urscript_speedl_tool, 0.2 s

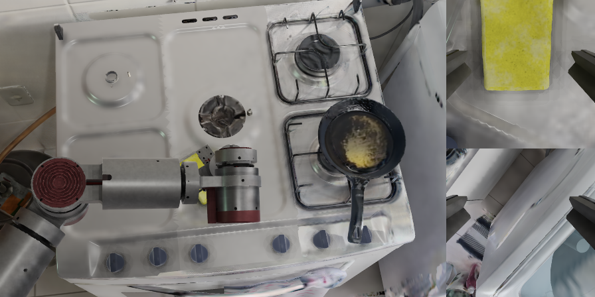R 487 1017 366, -3 96 29, 69 -19 70, 82. L -29 1105 364, -14 96 23, 84 -1 55, 83. Camera 1147, 0 93 36, 100 0 0

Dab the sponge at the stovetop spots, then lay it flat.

speedl(in_tool([0.000, 0.000, 0.000, 0.00, 0.00, 0.00]), a=5) # right
rq_move(1) # right
speedl(in_tool([-0.038, -0.006, 0.110, 0.02, -0.01, 0.04]), a=5) # left
rq_move(0) # left
